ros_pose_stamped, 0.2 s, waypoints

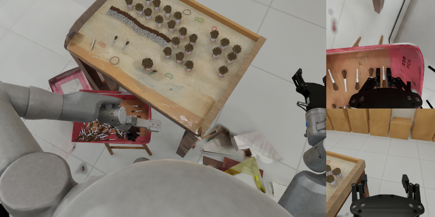R 568 -231 199, 95 15 -27, 16 -99 1, 69. L 257 234 -169, 8 -22 -97, -94 -35 0, 12. Camera 114 41 791, 29 13 -95, 42 -91 0
right_pose: {position: {x: 0.5676, y: -0.2310, z: 0.1988}, orientation: {x: -0.794, y: -0.066, z: -0.603, w: 0.046}}
right_gripper: {position: 0.0694}
left_pose: {position: {x: 0.2569, y: 0.2342, z: -0.1689}, orientation: {x: 0.816, y: -0.567, z: 0.093, w: 0.067}}
left_gripper: {position: 0.0121}

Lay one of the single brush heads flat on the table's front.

left_pose: {position: {x: 0.2570, y: 0.2345, z: -0.1696}, orientation: {x: 0.815, y: -0.568, z: 0.094, w: 0.066}}
left_gripper: {position: 0.0052}
